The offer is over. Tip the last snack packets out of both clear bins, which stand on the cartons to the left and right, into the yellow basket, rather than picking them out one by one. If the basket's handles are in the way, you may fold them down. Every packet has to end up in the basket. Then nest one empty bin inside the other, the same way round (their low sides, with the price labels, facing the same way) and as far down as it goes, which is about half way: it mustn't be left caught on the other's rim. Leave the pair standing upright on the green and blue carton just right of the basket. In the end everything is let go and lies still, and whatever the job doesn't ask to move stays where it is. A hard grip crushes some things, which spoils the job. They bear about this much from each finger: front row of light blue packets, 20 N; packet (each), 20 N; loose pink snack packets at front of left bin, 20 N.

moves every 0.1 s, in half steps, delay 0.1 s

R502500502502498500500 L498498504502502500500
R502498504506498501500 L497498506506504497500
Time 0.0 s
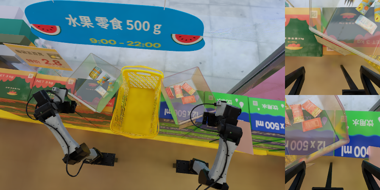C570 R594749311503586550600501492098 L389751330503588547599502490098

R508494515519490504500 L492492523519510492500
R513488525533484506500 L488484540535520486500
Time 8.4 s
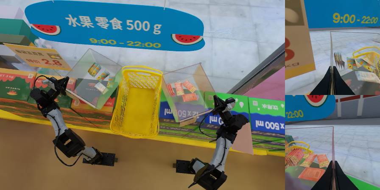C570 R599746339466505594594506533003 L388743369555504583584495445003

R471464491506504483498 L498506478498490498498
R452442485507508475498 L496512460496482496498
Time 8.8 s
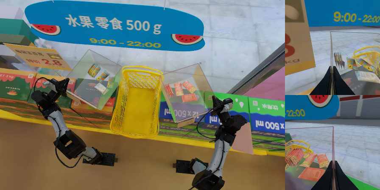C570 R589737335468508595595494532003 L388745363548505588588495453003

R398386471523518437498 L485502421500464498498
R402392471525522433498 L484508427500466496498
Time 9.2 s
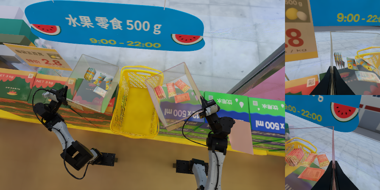C570 R564721328467509594587464534003 L387745351534504594594497466003

R428434486521536431498 L487520473497482494498
R436436489523540431498 L486514483498486496498
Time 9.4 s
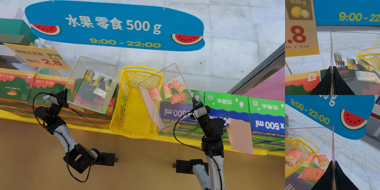C570 R553717325469510594580450532003 L386746350530504595595496470003

R433440493522542429498 L489512489497490494498
R425448496522542427498 L491510491497492494498
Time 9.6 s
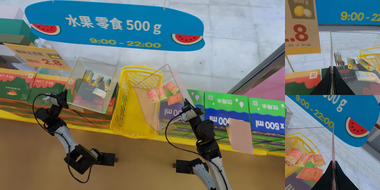C570 R545714323471510595574439529003 L386746350529504595596496471003

R413464496520542423498 L493508493498494496498
R403476495519542417498 L495506492498496496498
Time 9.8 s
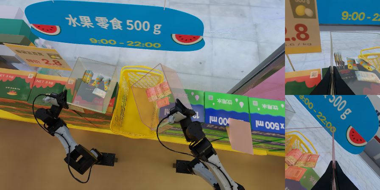C570 R530711321476510597561424523003 L386746349529504596596496471003

R397490495519540415498 L495506492498496496498
R393500496519538413498 L497506494
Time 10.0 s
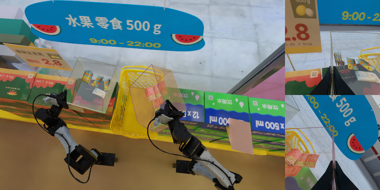C570 R520711320479509597551416519003 L385746349528505596596496472003

R393510496516536410498 L498506496
R387520496514534404498 L500504498
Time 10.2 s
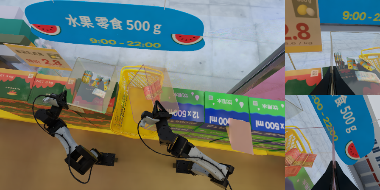C570 R505711319485507599535407512003 L385747349527505596596495473003

R383526497513530398498
R381526497510528394498
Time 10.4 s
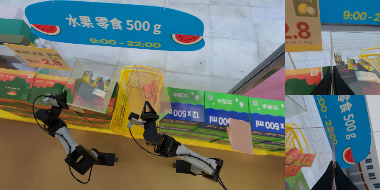C570 R493712319489505599519402507003 L385747349527505596596494473003

R381530497508524390498
R379536497506522387498
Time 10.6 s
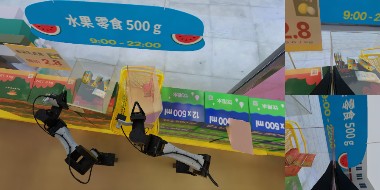C570 R483712319491504600507400505003 L385747349527505596596494473003

R389550496504518387498
R397564495504518387498
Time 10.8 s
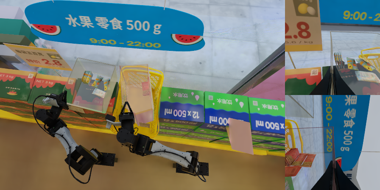C570 R470714319494503600487401502003 L385747349527505596596494473003

R423568496502516395498
R441566496499514403498
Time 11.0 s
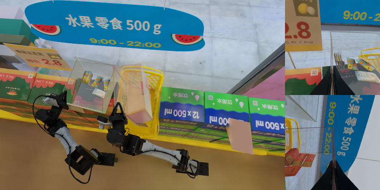C570 R462718319495503600473404501003 L385747349527505596596494473003

R469550495499514418498
R487538495500514432498
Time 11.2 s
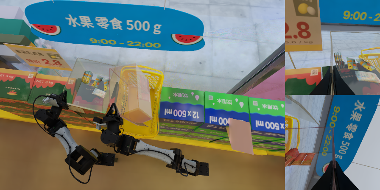C570 R459719320496503600466406501003 L385747349527505596596494473003

R497534492499512440498
R499536494498512442498
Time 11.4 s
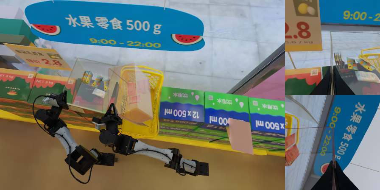C570 R460718319497502600465407501003 L385747349527505596596494473003

R497540494498510444498
R493544495496510446498
